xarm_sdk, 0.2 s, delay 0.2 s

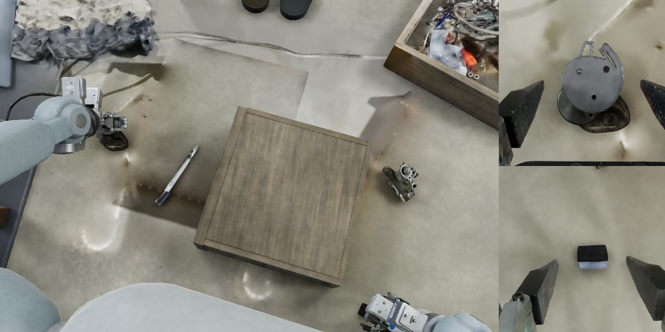R 181 -255 25, 8 33 -94, 98 -22 0, 62. L 430 469 54, 33 11 -94, 31 -95 0, 82. Camera 108 6 1182, 27 8 -96, 29 -96 0
right.set_servo_cartesian([180.8, -255.3, 25.5, 180.0, -20.0, 77.2])
right.set_gripper_position(520)
left.set_servo_cartesian([429.9, 468.7, 54.1, 179.8, -20.3, 18.3])
left.set_gripper_position(691)

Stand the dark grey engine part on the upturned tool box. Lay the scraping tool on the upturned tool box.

right.set_servo_cartesian([180.5, -257.1, 15.6, 180.0, -19.9, 77.1])
right.set_gripper_position(513)
left.set_servo_cartesian([428.8, 466.9, 42.8, 179.9, -20.1, 18.1])
left.set_gripper_position(686)
